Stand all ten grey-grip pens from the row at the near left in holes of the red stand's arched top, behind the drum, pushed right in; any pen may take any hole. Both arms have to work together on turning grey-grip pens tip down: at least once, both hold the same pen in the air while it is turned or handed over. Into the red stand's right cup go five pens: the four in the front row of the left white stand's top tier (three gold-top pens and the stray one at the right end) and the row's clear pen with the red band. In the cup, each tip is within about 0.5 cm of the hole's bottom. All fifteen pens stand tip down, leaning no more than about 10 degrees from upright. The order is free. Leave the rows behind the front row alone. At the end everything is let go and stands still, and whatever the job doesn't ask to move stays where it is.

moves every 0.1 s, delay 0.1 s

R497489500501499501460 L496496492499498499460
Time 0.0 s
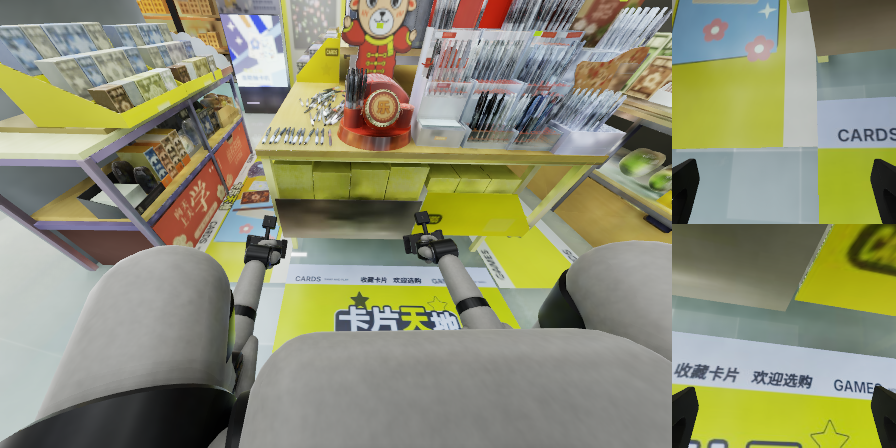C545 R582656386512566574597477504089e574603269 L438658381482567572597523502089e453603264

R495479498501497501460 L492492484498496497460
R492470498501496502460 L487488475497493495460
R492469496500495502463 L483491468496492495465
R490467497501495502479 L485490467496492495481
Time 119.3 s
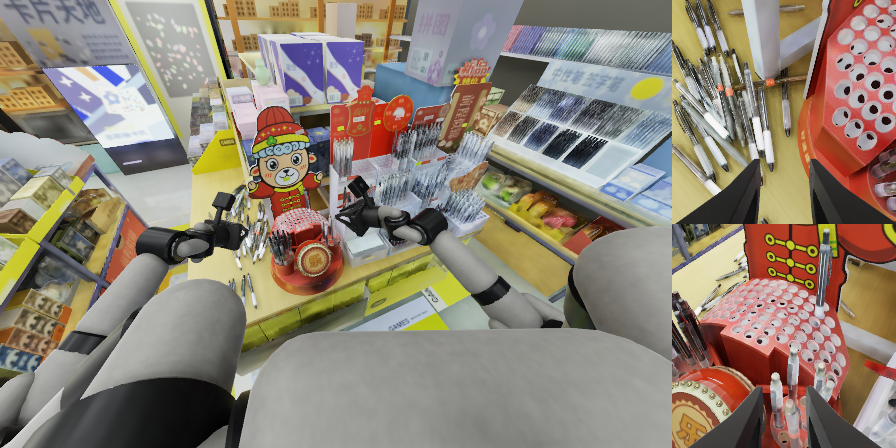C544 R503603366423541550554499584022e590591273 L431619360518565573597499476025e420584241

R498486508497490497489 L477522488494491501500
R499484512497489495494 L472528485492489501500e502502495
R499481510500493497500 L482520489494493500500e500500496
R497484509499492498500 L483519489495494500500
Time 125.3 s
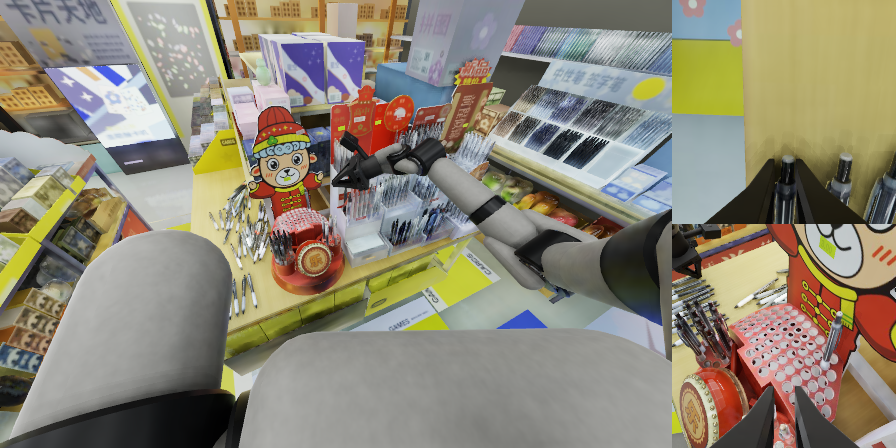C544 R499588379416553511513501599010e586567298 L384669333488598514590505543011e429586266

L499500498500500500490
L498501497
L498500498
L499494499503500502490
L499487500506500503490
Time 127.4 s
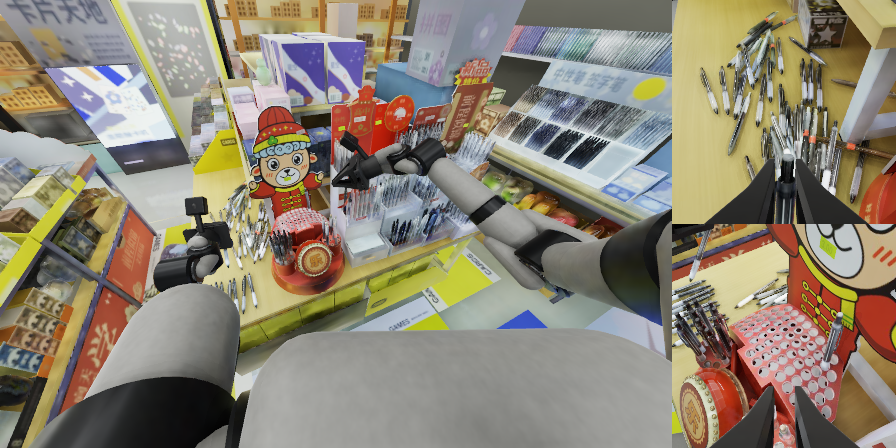C544 R499588379416553511513501599010e586567298 L418610361483537591598498519010e449606237

L527465512518508502490
L527465511518508502490
L528464512518508502490
L530463514518508502490
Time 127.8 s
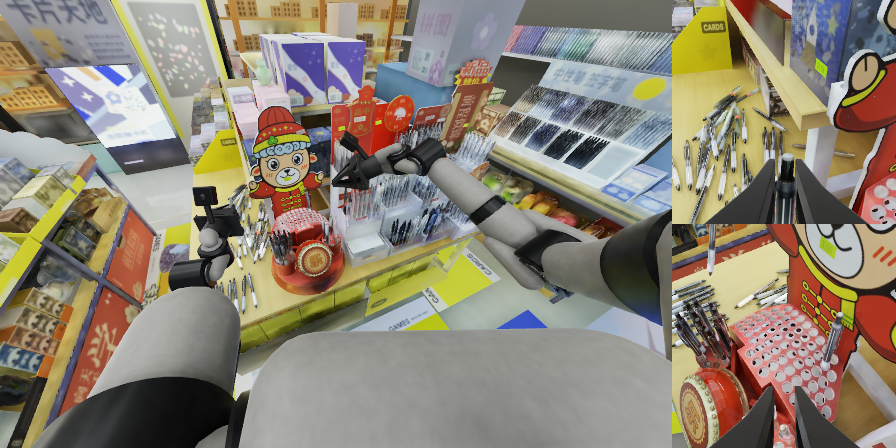C544 R499588379416553511513501599010e586567298 L429597366493512599600497507010e451607236

L529471516513506502490
L528477518509504501490e494497516
L527481518507502501490e494497518
L516485512505501501490
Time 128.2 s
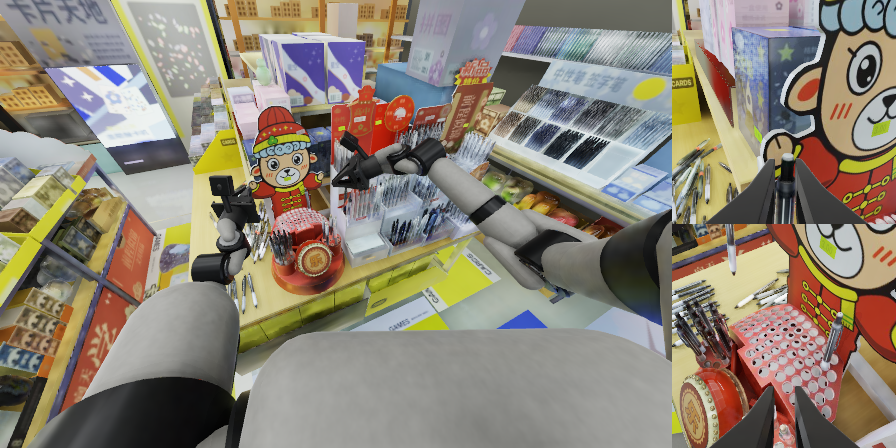C544 R499588379416553511513501599010e586567298 L442587373502495600600498498010e451607240

L517490514
L521494518
L530493522
L516492515
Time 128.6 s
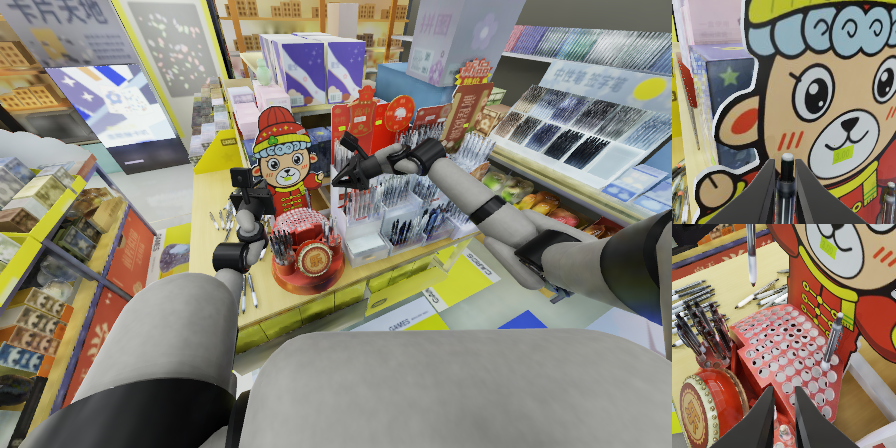C544 R499588379416553511513501599010e586567298 L451585379503492600600500496010e451606246

L517493515
L522496518
L530495522e523501526
L517493516e523502518
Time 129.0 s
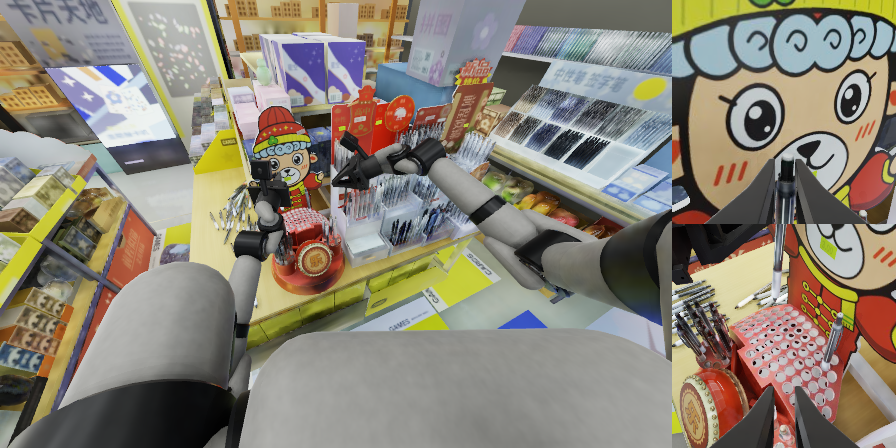C544 R499588379416553511513501599010e586567298 L461583386503492600600500497010e453606254

L516497514499499499490
L518502514
L518503514
L512499512e521500511
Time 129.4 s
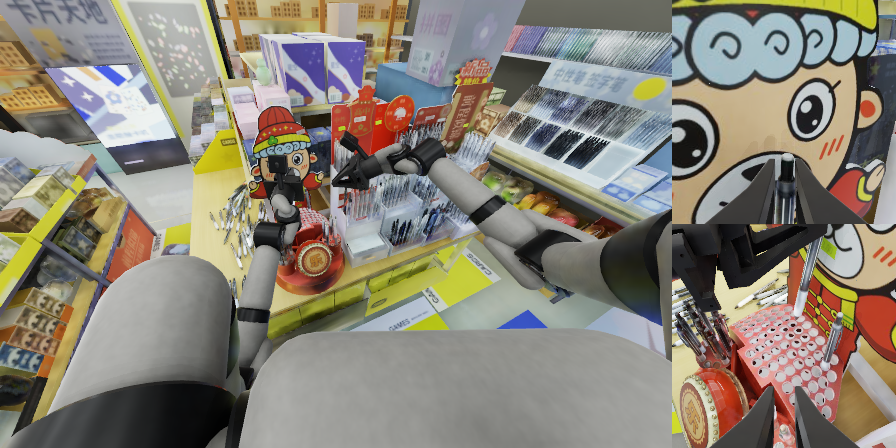C544 R499588379416553511513501599010e586567298 L468584391503493600600500497010e460606260

L508497509e523501508
L505503505
L501508502
L500510501
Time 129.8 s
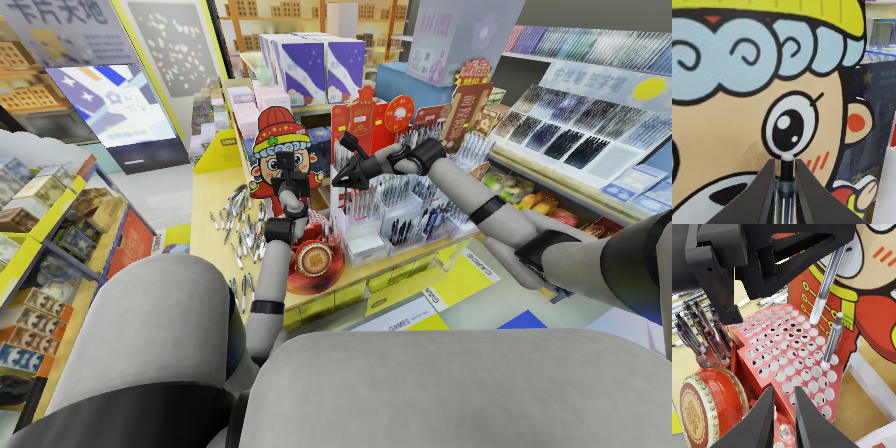C544 R499588379416553511513501599010e586567298 L471584395501492600600499498010e466607263

L500509500e510502497
L500508500e512502497
L499508500
L497506501
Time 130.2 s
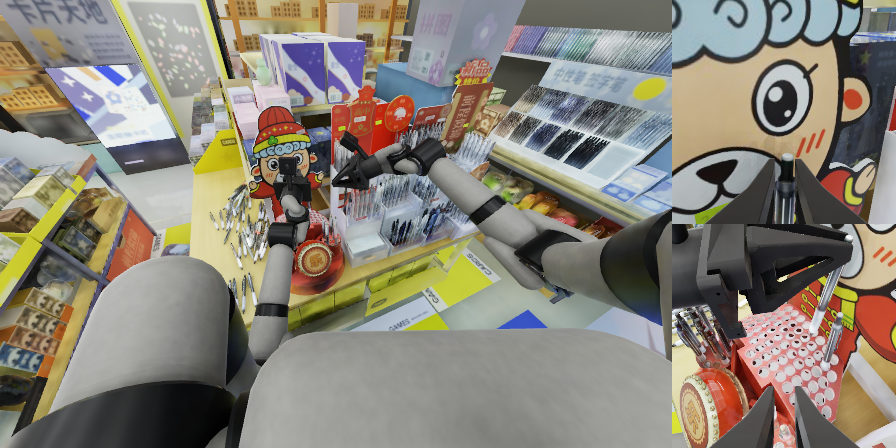C544 R499588379416553511513501599010e586567298 L472587395502492600600500498010e469607262

L498503500
hold
hold
hold
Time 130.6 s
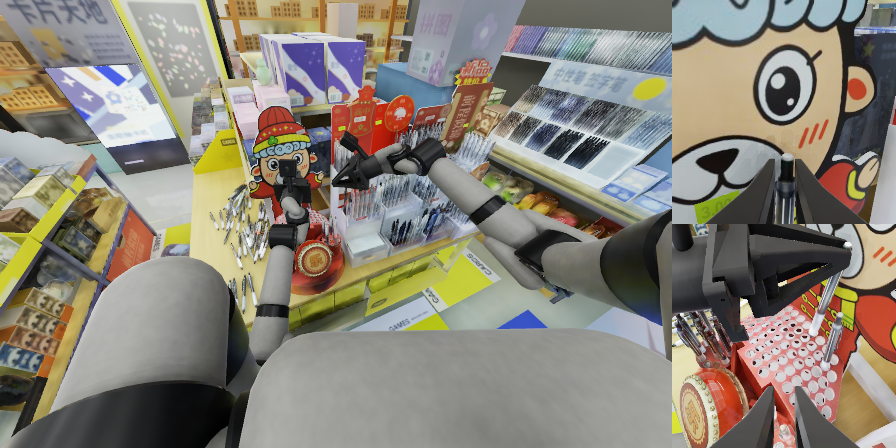C544 R499588379416553511513501599010e586567298 L472589395502493600600500498010e469607262

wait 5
L501502502499500499491
L503503503499500498491
L503503503
L502503502
L501504501e508500499
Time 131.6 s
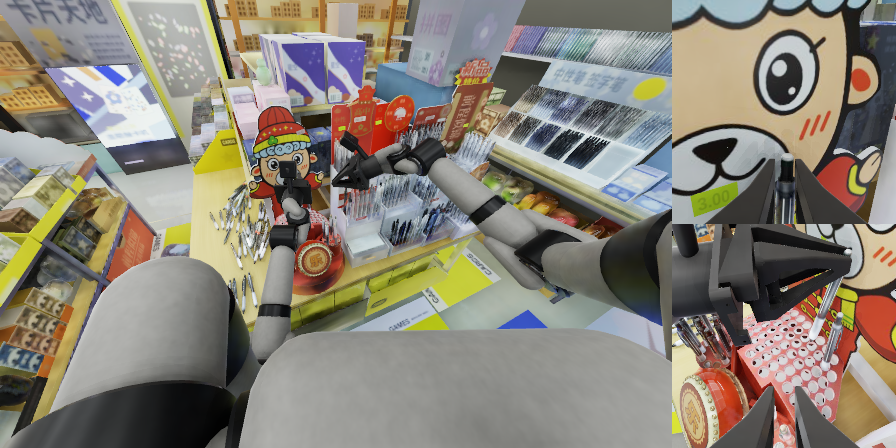C544 R499588379416553511513501599010e586567298 L472590396502494600600498498010e470607262

L501505500e509501498
L500506499
L500508499
L500508499
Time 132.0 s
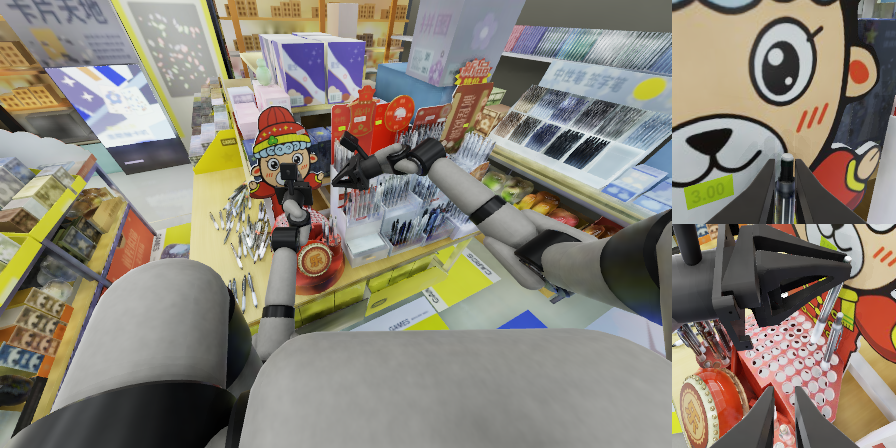C544 R499588379416553511513501599010e586567298 L472592396502493600600498498010e472608262

L501506500
L500506500
L500506499
L500505499
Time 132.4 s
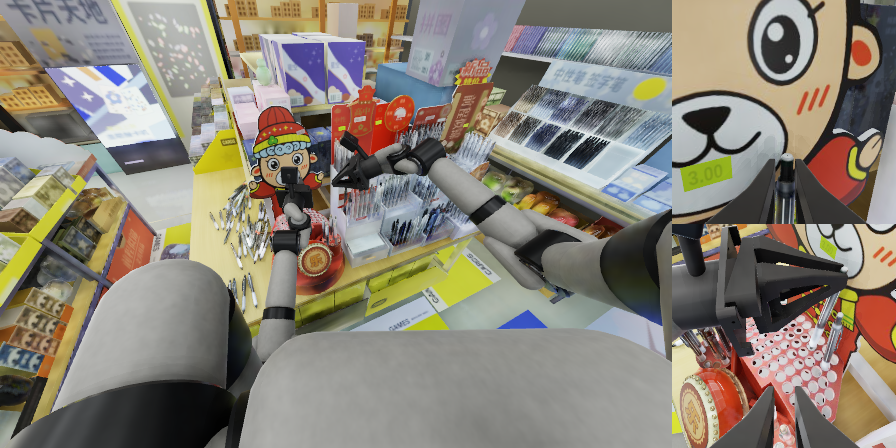C544 R499588379416553511513501599010e586567298 L472594395502493600600498498010e472608262

L500507499
L500507500
L500507500
L500506499
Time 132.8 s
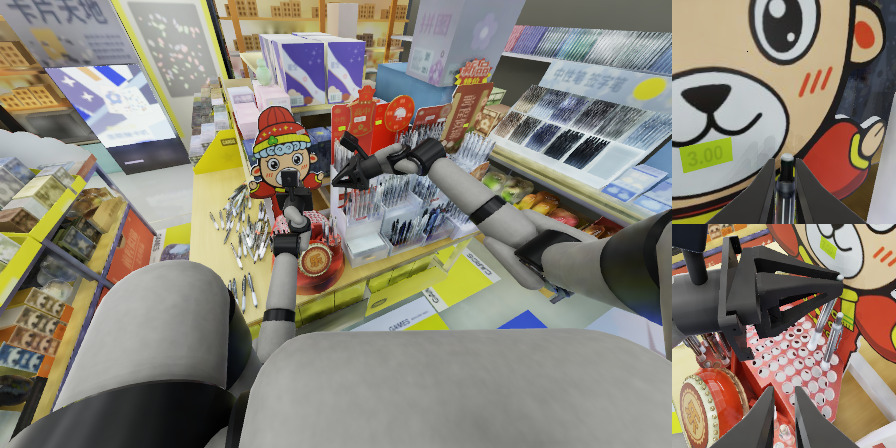C544 R499588379416553511513501599010e586567298 L472597395502493600600498498010e473608261

L500506499e506500498
L500506499e506500498
L501507499
L501506500
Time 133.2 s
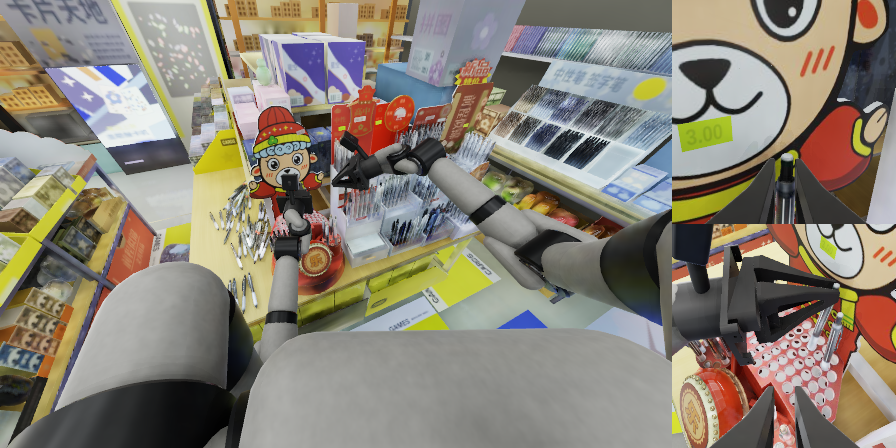C544 R499588379416553511513501599010e586567298 L472599395502493600600498498010e474608260

L500506500
L500507499
L500507499
L500507499
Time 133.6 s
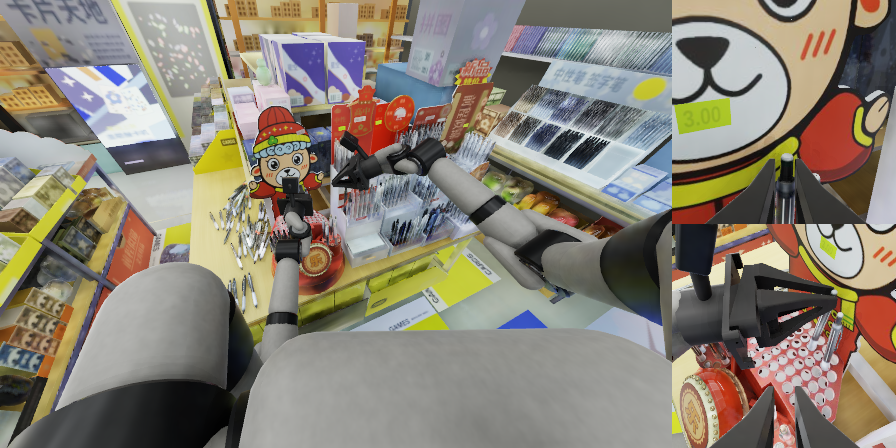C544 R499588379416553511513501599010e586567298 L472602395502493600600498498010e474608260

L500506499
L501507499
L501507500
L500509499
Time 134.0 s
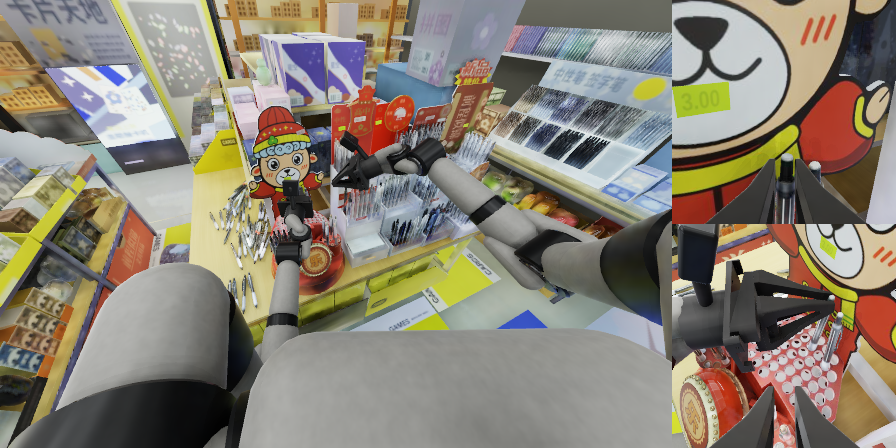C544 R499588379416553511513501599010e586567298 L472603394502492600600498498010e474609260

L500512499
L500513499
L501513499
L500500500500500500491
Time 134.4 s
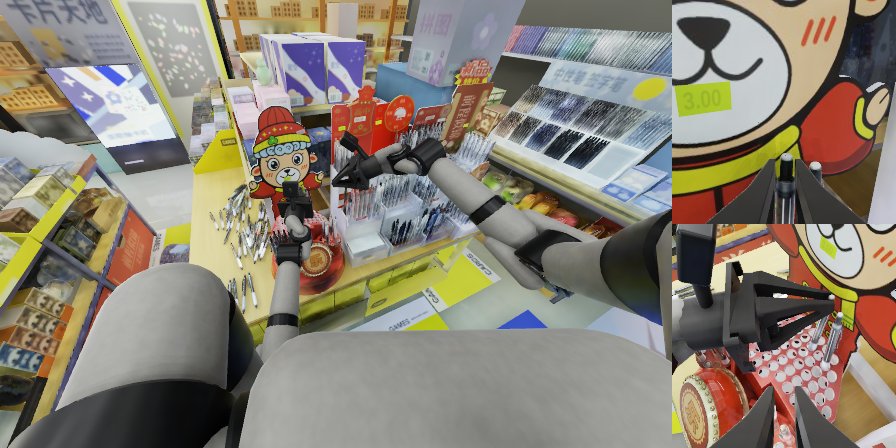C544 R499588379416553511513501599010e586567298 L472603394502490599600498498010e475609260

hold
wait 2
L500502500499500500514
L500502500500500500510
L500501500500500500508
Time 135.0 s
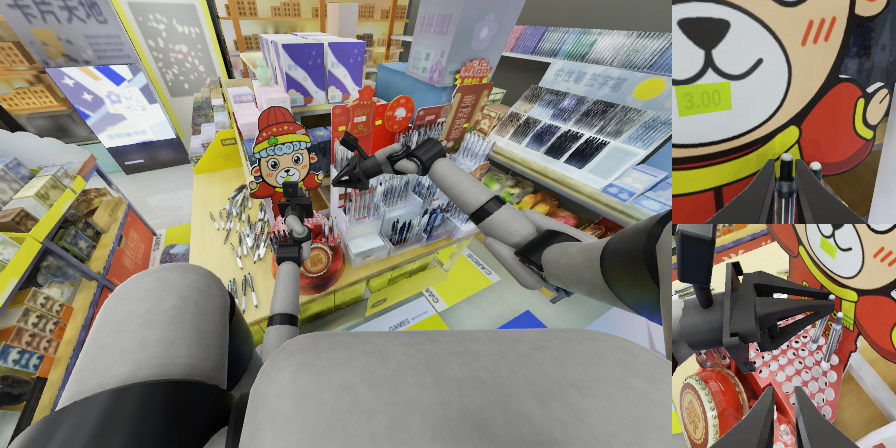C544 R499588379416553511513501599010e586567298 L472603394502490599600498498014e475609260

hold
L500497500
L500498500
L500488497
L500478495
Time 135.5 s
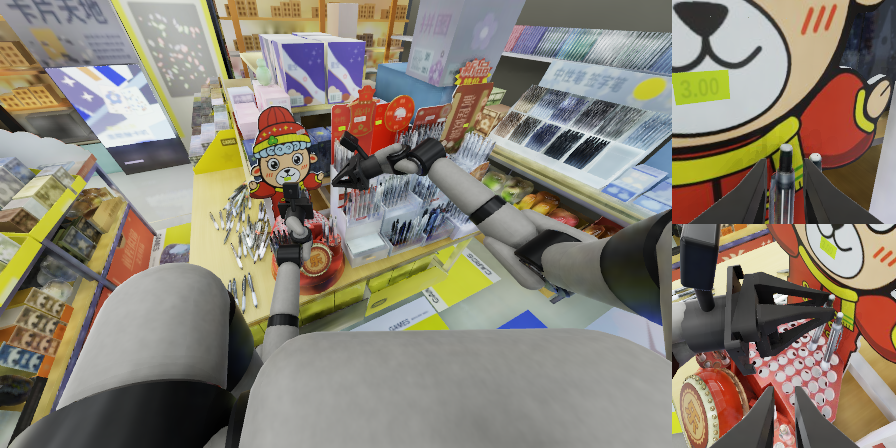C544 R499588379416553511513501599010e586567298 L472604394501491600600498498018e475609260

L490469490498500500500
L483467485496500500500
L472479483495500501500
L469492485495501501500
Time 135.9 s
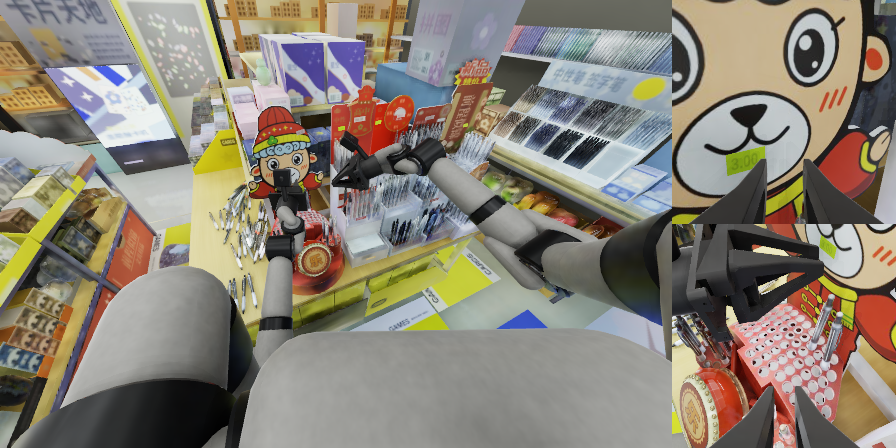C544 R499588379416553511513501599010e586567298 L467591390501492600600498499018e473609257

L467501486493501501500
L482501491495501500500
L482498491496500500500
L477503488493500499500
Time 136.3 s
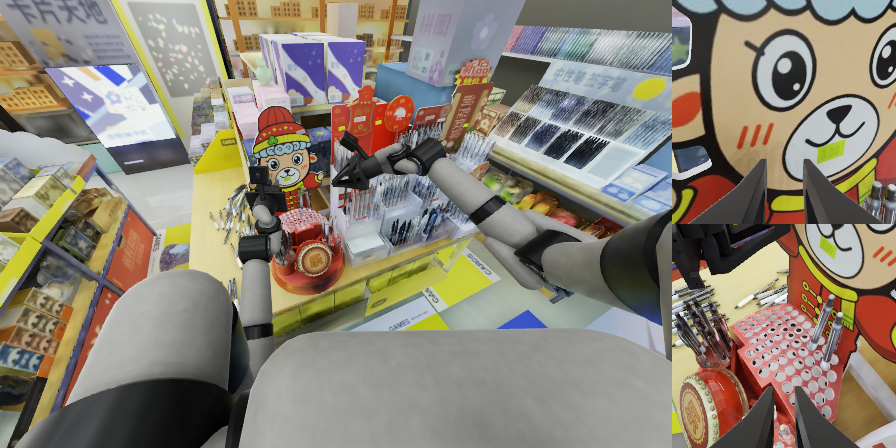C544 R499588379416553511513501599010e586567298 L455590385500499600600500500018e468610253

L465503484492498500500
L482502490495499500500
L487510489494498499500
L483518485490495498500e493499491
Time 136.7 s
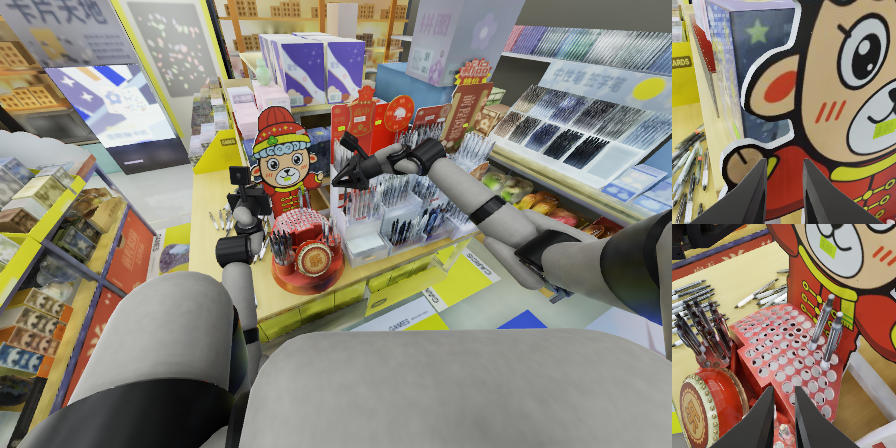C544 R499588379416553511513501599010e586567298 L445592380497508600600500503018e466610251

L476522482488493499500e492499490
L476521483488493499500
L476522483488493499500
L477521484489493499500
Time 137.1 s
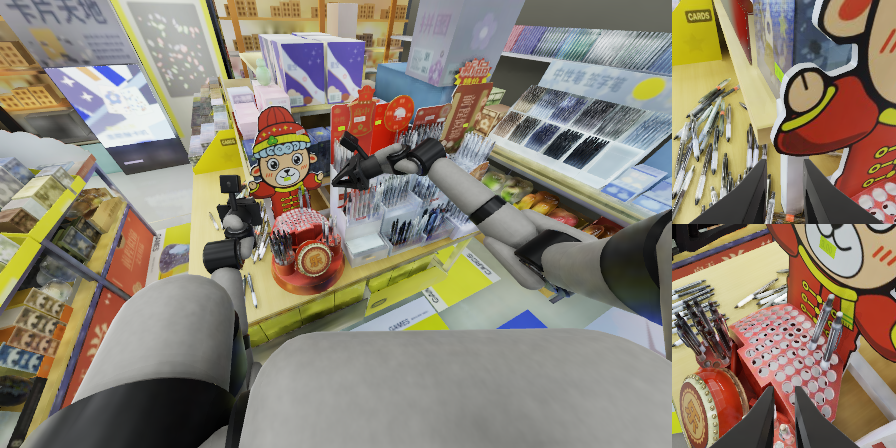C544 R499588379416553511513501599010e586567298 L436600374489523597599500511018e464610248

L477523487488495498505
L475524488487496497505
L477521491488496498500
L480520494488498497500
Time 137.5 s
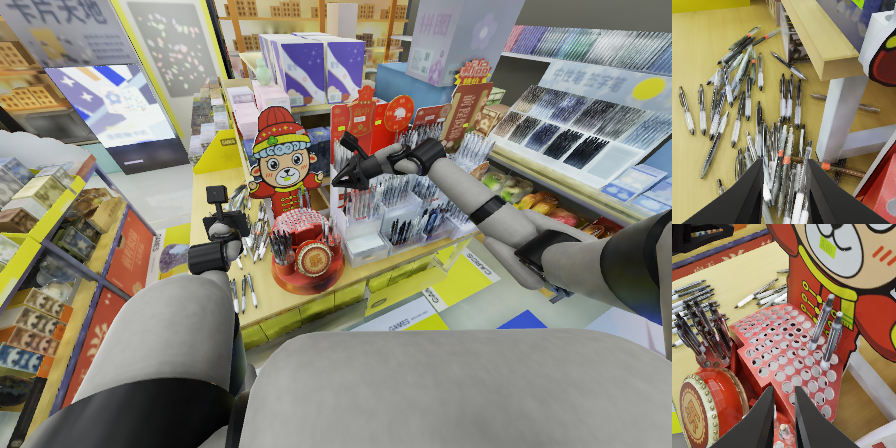C544 R499588379416553511513501599010e586567298 L425610368482540590598500520022e462610248

L477521495487498497500e481492511
L477518496488498497500e480492510
L479518495488498498500
L477520492487497497500
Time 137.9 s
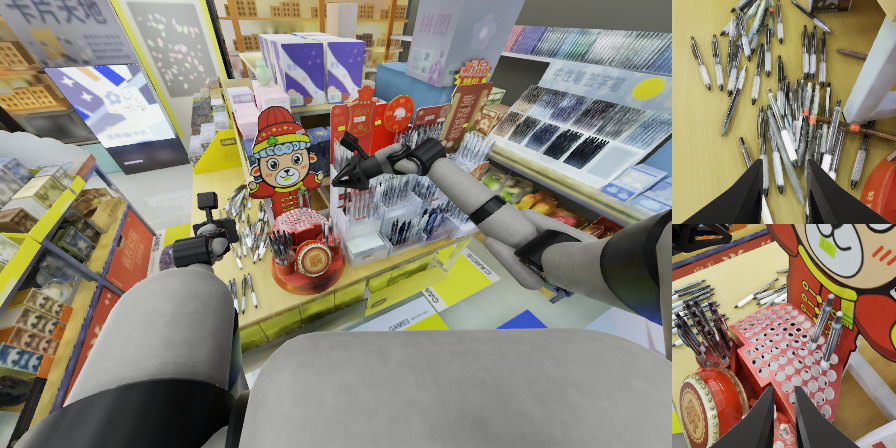C544 R499588379416553511513501599010e586567298 L417619365481555581597500522022e456608251

L479520492488498497500
L482520490489498497500
L483522487488498496500
L482524484487498496500
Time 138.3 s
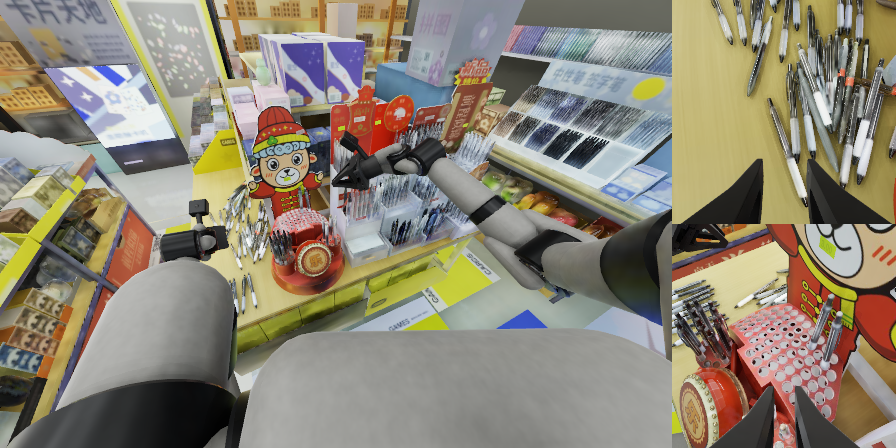C544 R499588379416553511513501599010e586567298 L408628360480569570596500527022e451605254

L484522482488498496500
L486521480489498496500
L486523477489497496500
L492515485493498497500
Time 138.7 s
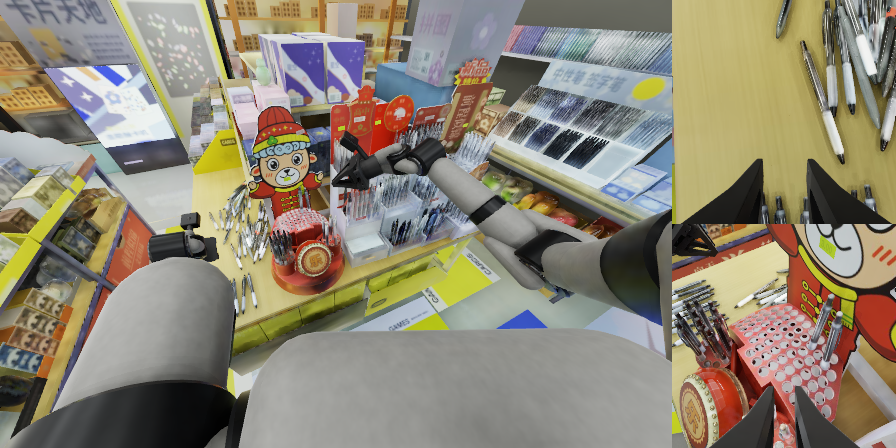C544 R499588379416553511513501599010e586567298 L401638352482580557595500530022e447603254

L493515485493498497500
L491520480491498496500
L487525474489497496500
L492515483493499497500
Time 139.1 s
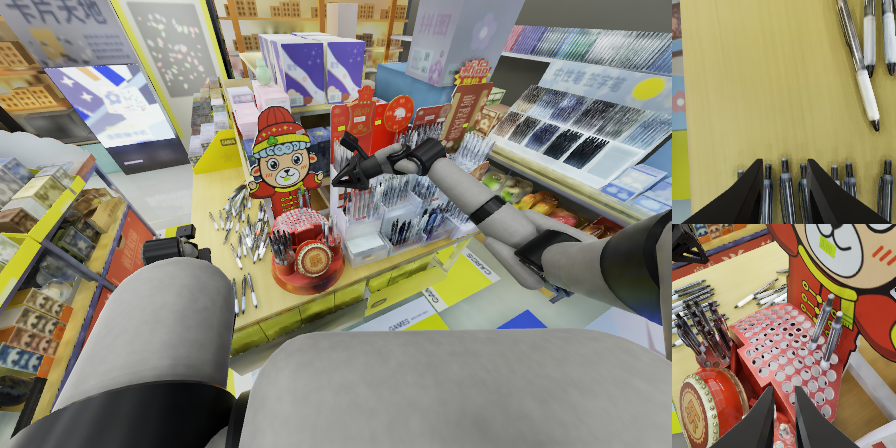C544 R499588379416553511513501599010e586567298 L397646345483587547594500534022e444602254

L494517486491499497500
L493521485489498496500
L492522484489498496500
L495510493494499497500
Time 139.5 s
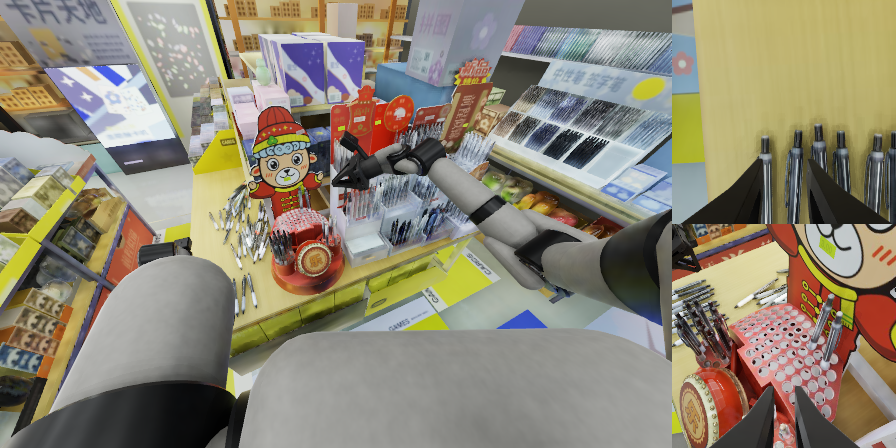C544 R499588379416553511513501599010e586567298 L393654338486593535593500536022e441600255

L497509498493500497500
L499511500492501497500e487486515
L498510500492500497500
L495505501494499499500
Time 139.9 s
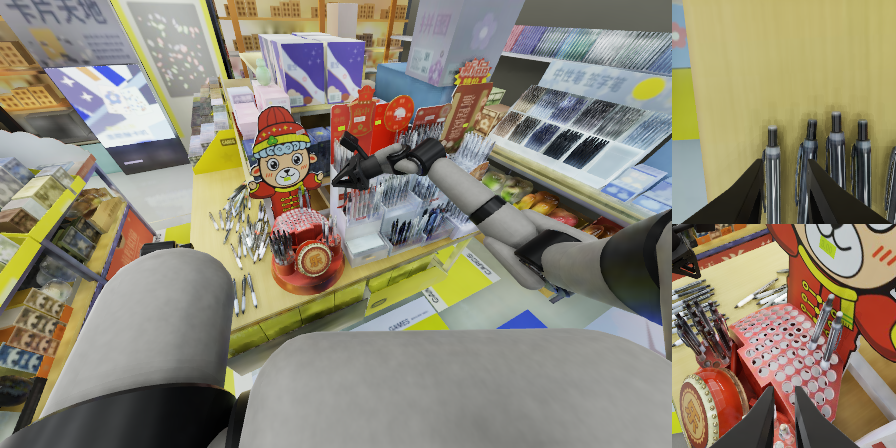C544 R499588379416553511513501599010e586567298 L393660336491596525593500536022e437596259

L497503502495500499500
L499501502497500499500
L498502501497500499500
L499504501496500499500
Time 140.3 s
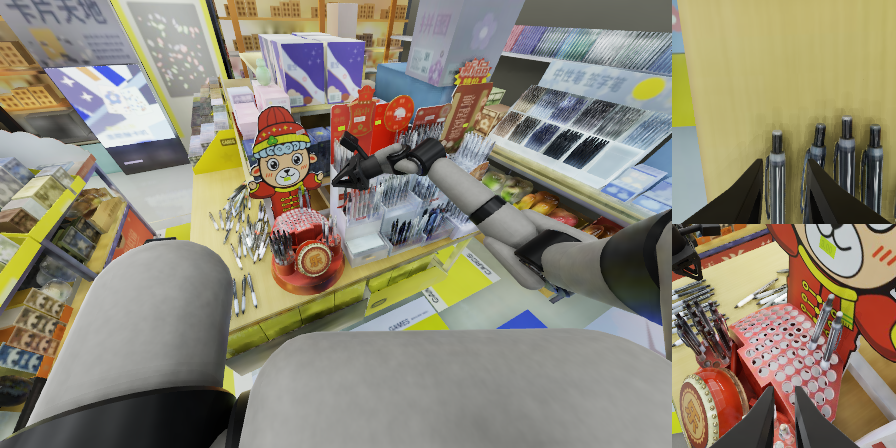C544 R499588379416553511513501599010e586567298 L392662336493598519593500537022e435593263

L499505502496501499500
L498503503497500499500
L498499503
L499497503
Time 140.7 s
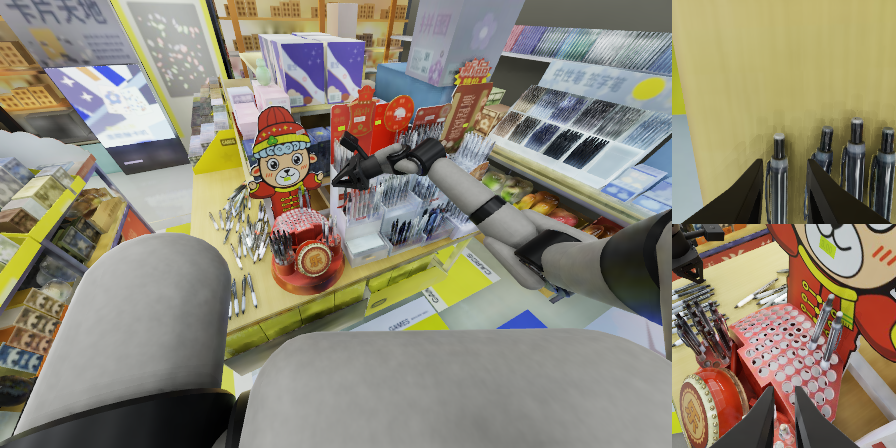C544 R499588379416553511513501599010e586567298 L392665335495599514593500537022e434591267

L500498502e496495500
L500498502e496495500
L499497502
L498497501
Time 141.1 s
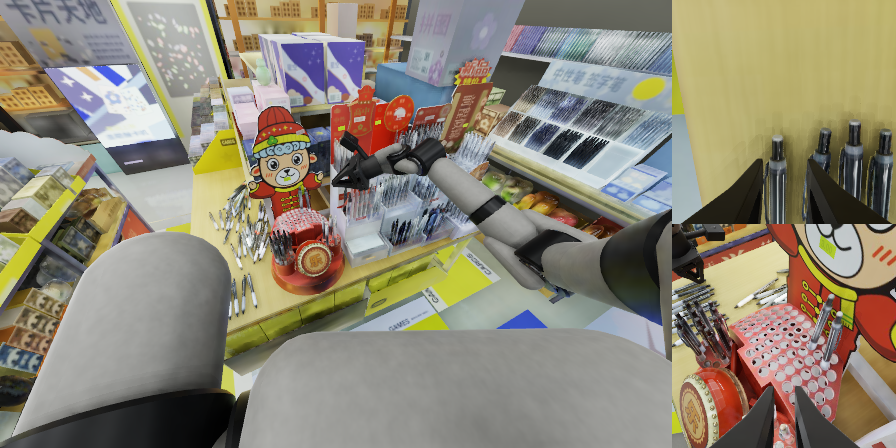C544 R499588379416553511513501599010e586567298 L392665336495599514593499537022e433590267

L499498501
hold
L500498501
hold
hold
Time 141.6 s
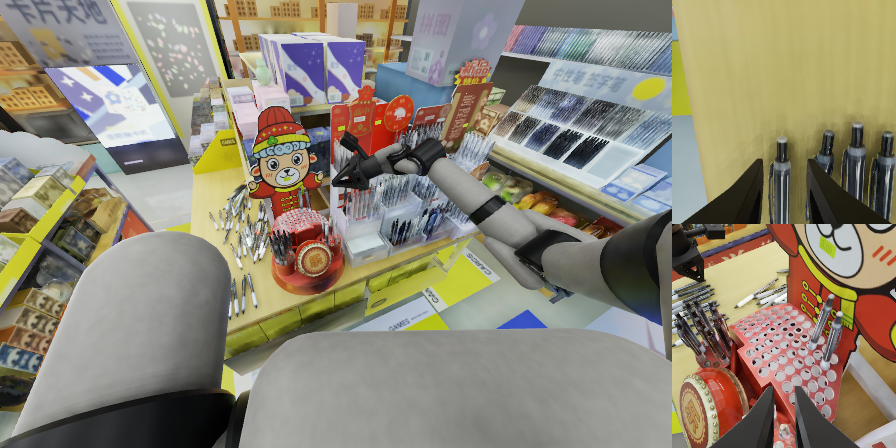C544 R499588379416553511513501599010e586567298 L391664336494599514593500537022e433590267

hold
hold
hold
L500503500
L499506500
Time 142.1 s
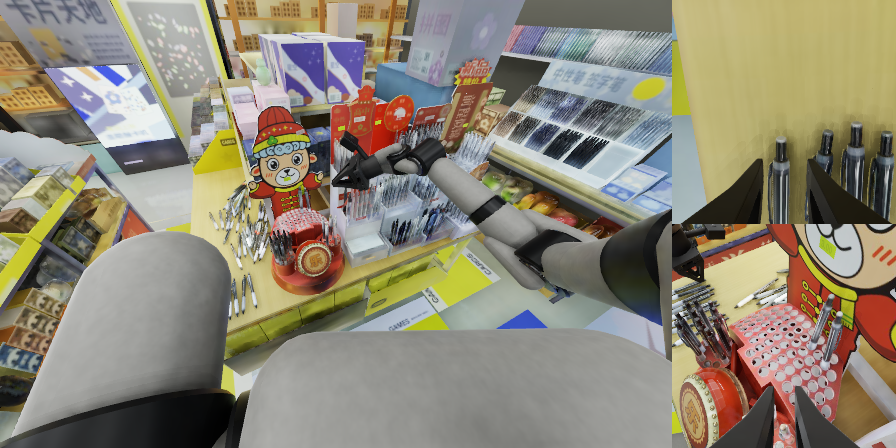C544 R499588379416553511513501599010e586567298 L391665336494599514593500537022e433590267

L499506500
L500505501
L501504502
L501505501
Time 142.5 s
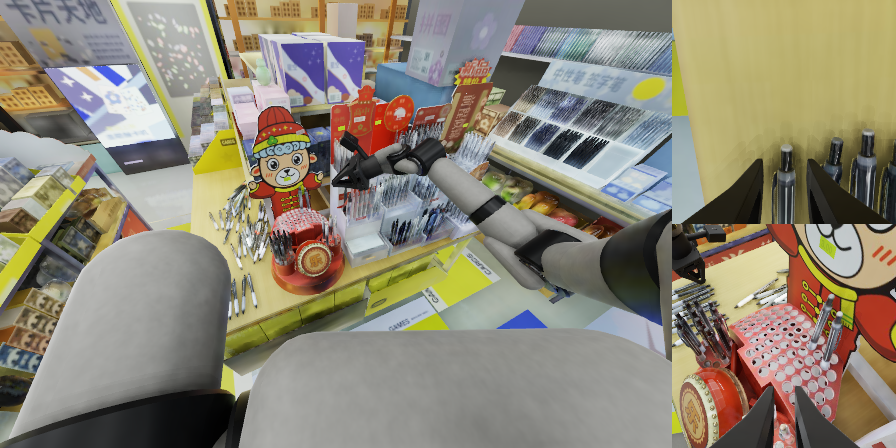C544 R499588379416553511513501599010e586567298 L390667336494599514593500537022e433589268

L501505500
L500504500
L501502501
L501501501
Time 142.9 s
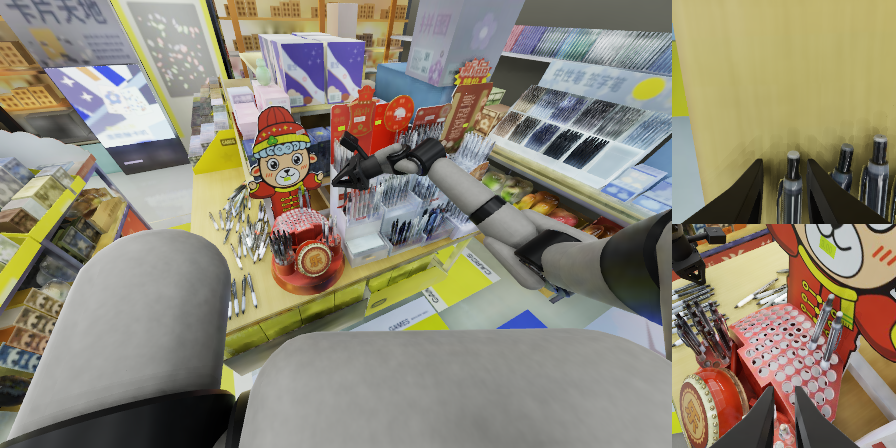C544 R499588379416553511513501599010e586567298 L390669336494599514593501538022e433589268

hold
hold
L502501500500501500477
L502501500500501500477
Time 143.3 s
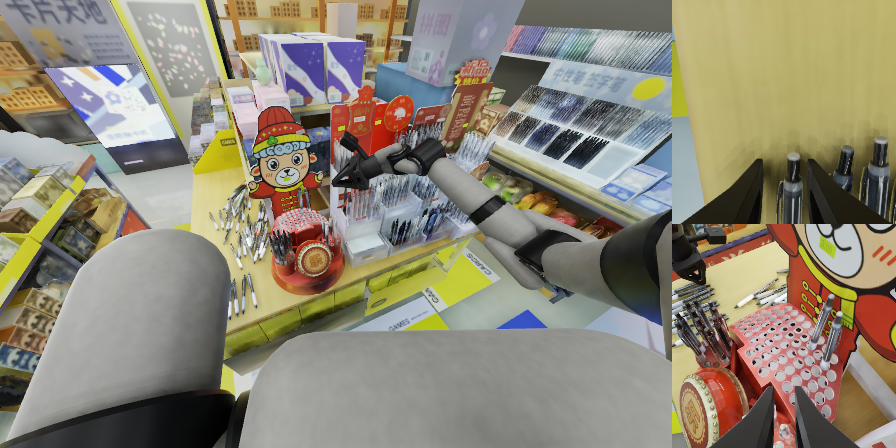C544 R499588379416553511513501599010e586567298 L390669336494599514593501537017e433589269

L500500500500500500488e497497500
L500500499500500500489e497496500
L501501500500500500489
L500500499499500500489
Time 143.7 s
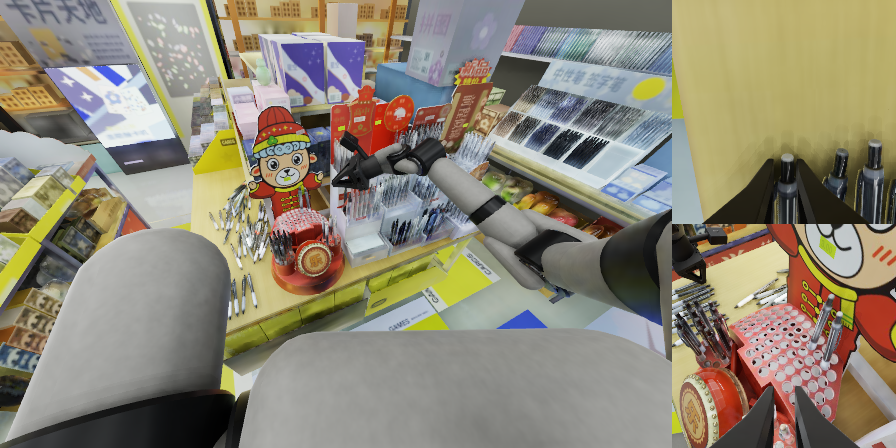C544 R499588379416553511513501599010e586567298 L390669336494599514593501537012e433588269

hold
hold
L500493500503500501490
L500486500507500502490
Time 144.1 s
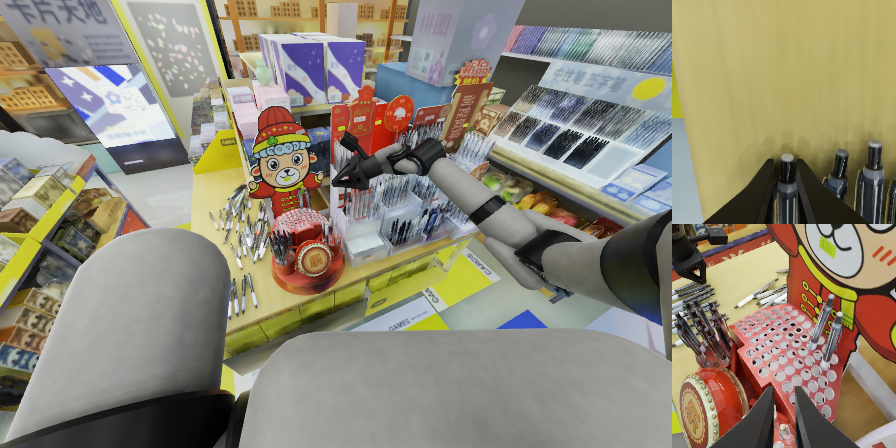C544 R499588379416553511513501599010e586567298 L390668337493599515593501536012e433589268

L503475502512500504490
L508469504514501505490
L517465510516502505490
L526466514517503504490
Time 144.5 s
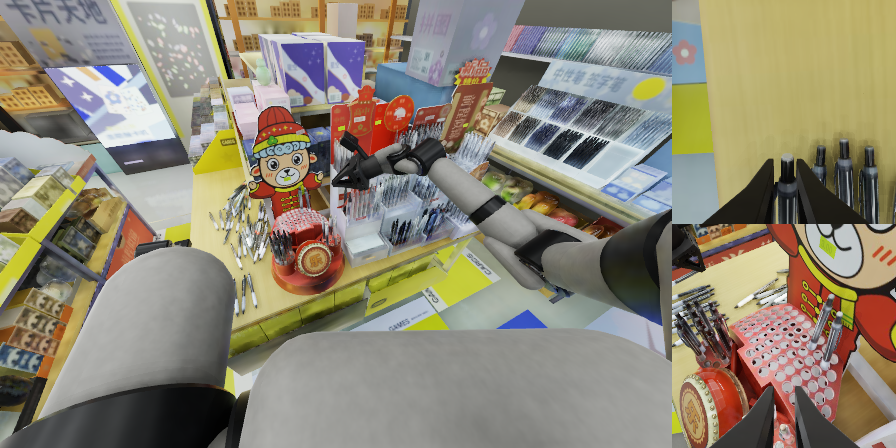C544 R499588379416553511513501599010e586567298 L391656340486593533594502535012e435595257

L529465517518503504490
L526463518519503505490
L526461520519503505490
L526461519519503504490
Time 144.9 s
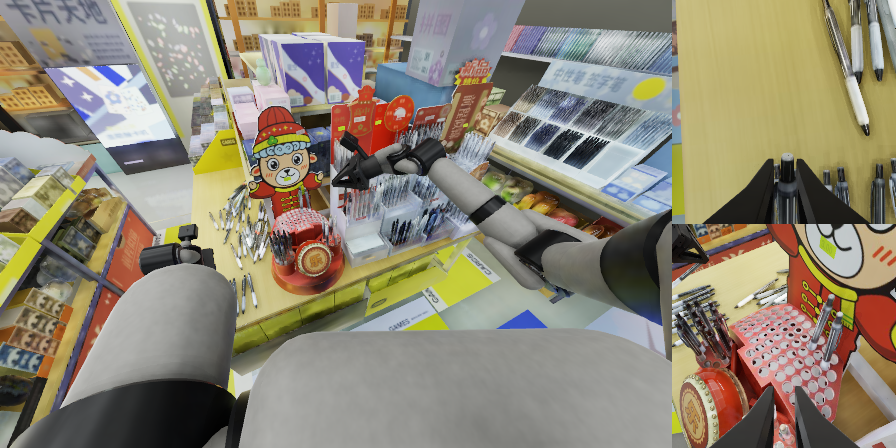C544 R499588379416553511513501599010e586567298 L401642348481581556595501531012e443602248

L526461518519504504490
L525461517519504504490
L526461517519504503490
L527461516519505503490
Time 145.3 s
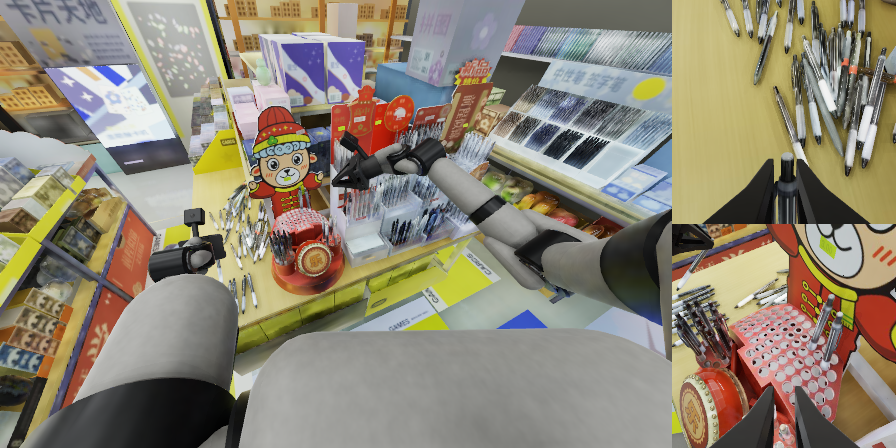C544 R499588379416553511513501599010e586567298 L410625356480561577597500525012e449606243

L527461515519505503490
L527462514519505502490
L527463513519506502490
L526463512519506502490e499499491
